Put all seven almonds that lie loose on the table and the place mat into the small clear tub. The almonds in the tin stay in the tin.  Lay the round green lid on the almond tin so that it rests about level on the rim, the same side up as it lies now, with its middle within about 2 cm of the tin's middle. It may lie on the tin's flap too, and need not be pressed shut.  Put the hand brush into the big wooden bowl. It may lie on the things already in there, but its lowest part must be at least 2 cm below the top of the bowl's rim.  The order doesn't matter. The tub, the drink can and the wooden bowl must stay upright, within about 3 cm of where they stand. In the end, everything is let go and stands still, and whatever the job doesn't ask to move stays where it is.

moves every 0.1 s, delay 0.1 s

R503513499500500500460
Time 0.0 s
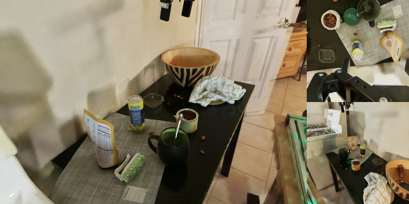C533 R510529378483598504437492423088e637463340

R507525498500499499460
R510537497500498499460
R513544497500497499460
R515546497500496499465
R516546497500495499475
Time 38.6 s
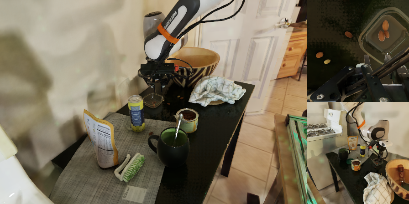C533 R501622458503599512400502508030e571493381

R547509508515508500500
R545512507513507501500
R540513506509505501500
R535511506506503501500
R527508505504502502500
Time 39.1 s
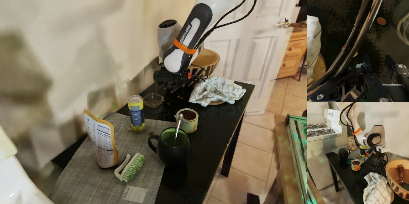C533 R517627463506597525401502516030e571491378

R520508505504501502500
R515509505503501502500
R512510504503500501500
R510509504503500501500
R507508503503499501500
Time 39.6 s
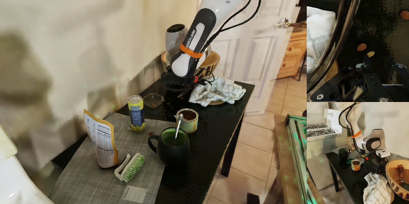C533 R524631465507596526402502518030e571492379

R506507503503499502500
R505504502502499502500
R504503502
R502503501
R500502500502498502500
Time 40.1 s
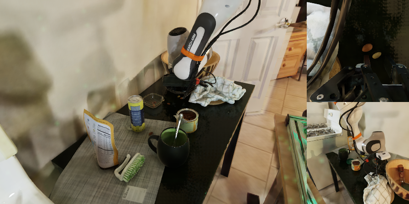C533 R526634467507596527402502519030e571493380

R499502499502498502500
R499502499502498502500
R499502499502498502500
hold
hold
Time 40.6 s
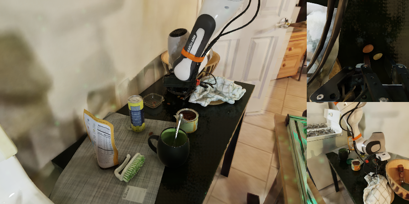C533 R526635467507596527402502519030e570494381

hold
hold
hold
R501499498
R501499498
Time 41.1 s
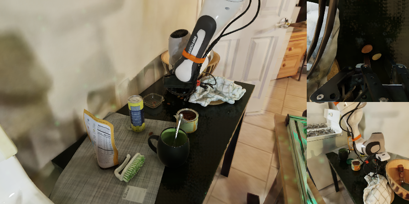C533 R526636467505596529401500517030e570494381

R501498498
R500497499
R500497499
R500497499
R500497499
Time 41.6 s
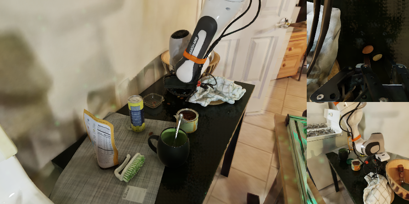C533 R526636467505596529401500517030e570494381

R501498499
hold
hold
R501501499
R500502500
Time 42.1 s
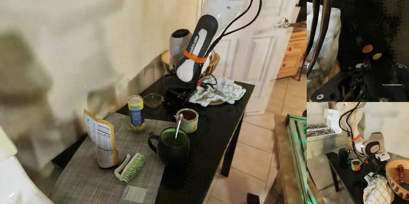C533 R526635467505596529402500518030e571493381

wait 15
R499500501500500499470
R499500501500500499470
R499500502500500500472
R499500502500500500482
R495493499500500500490
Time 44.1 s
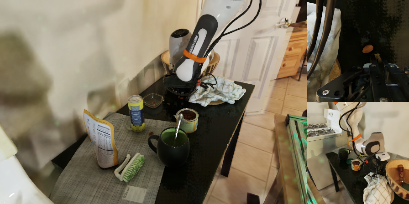C533 R526635467505596528402500518005e571493381

R492488495
R480477489
R470467483499500500500
R465463477496502501500
R465463476493503502500
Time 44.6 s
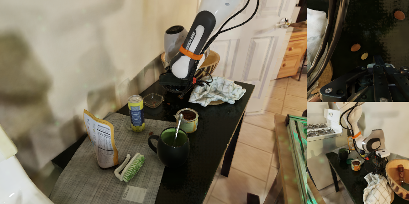C533 R519630465505596528402500517000e571492379

R466468475491504503500
R466473475489504503500
R465483475488505504500
R463490474488504504500
R466503477488504504500
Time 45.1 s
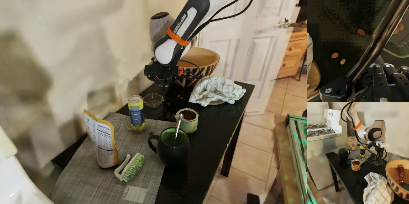C533 R506620456504598518402500522000e572490377

R470512481489503503500
R475519487491503502500
R483518493494501502500
R487518495494501502500
R489516495494501502500
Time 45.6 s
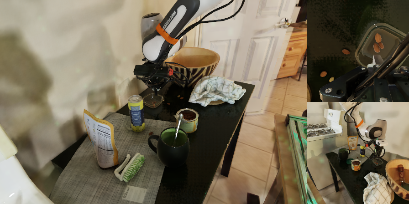C533 R497623451503600508403500526000e570493379

R490514495494501502500
R490513496495500502500
R491512496496499502500
R491512495496499502500
R492511495495499502500
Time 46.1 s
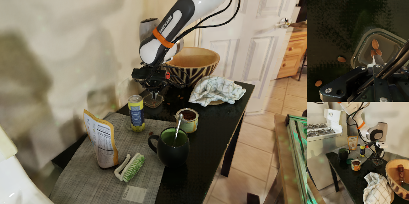C533 R495628450502600504404501528000e568497382

R492510495495499502500
R494508496496499502500
R495505497497499502500
R496503496497498502500
R496502496497498502500
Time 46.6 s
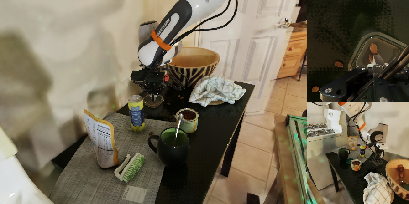C533 R494630449502600502404501529000e568499383

R496502496497498502500
R497502496498498502500
R498502497
R498501498
R499501499
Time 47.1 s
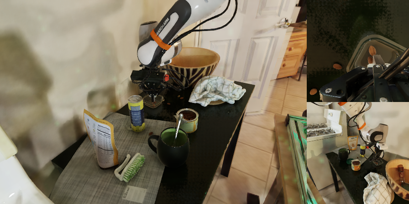C533 R493630449500600500404500527000e567499383

hold
hold
hold
R499488507503501499528
R498476512505501499528
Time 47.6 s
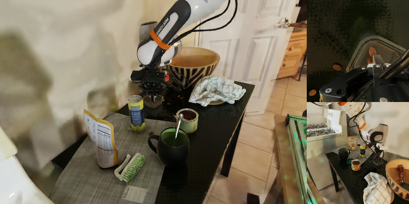C533 R493630448500600500404500527001e567499383

R507466520509501497525
R519460524512502495516
R532465523513503494508
R542473518513504494500
R548484512512504495500
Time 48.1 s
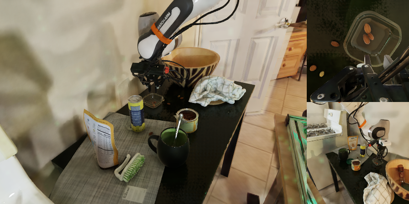C533 R495621458502599510404499526028e568496381

R550491510513504496500
R550497508513504496500
R549501506513504497500
R546506504509503498500
R543510503506502499500
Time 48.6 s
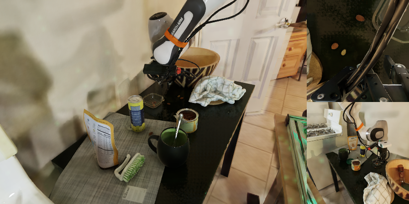C533 R510621464508597524404501529028e570492377

R539515503504502500500
R534516503503501501500
R525513502
R519513502
R514513501
